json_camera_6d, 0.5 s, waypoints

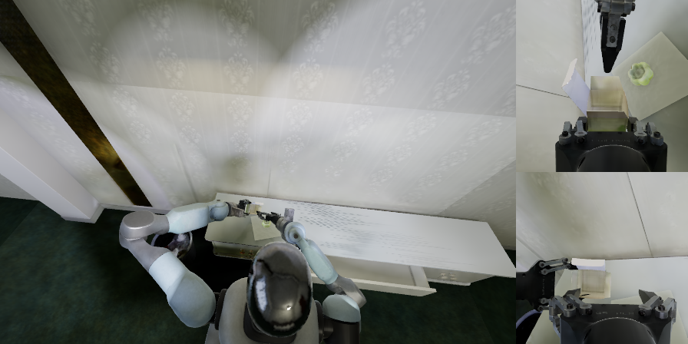R 34 226 1207, -45 -14 88, 87 16 47, 94. L -44 215 1268, 48 11 87, -20 98 -2, 57. Camera 1556, 3 -63 -77
{"right": {"position": [0.034, 0.226, 1.207], "rotation": [0.205, -0.977, -0.054, 0.868, 0.156, 0.471], "gripper": 0.094}, "left": {"position": [-0.044, 0.215, 1.268], "rotation": [0.852, 0.167, -0.497, -0.201, 0.980, -0.015], "gripper": 0.057}}

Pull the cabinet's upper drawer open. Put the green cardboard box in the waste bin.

{"right": {"position": [0.010, 0.221, 1.207], "rotation": [0.199, -0.980, -0.004, 0.881, 0.177, 0.439], "gripper": 0.095}, "left": {"position": [-0.045, 0.215, 1.268], "rotation": [0.852, 0.167, -0.497, -0.200, 0.980, -0.015], "gripper": 0.052}}
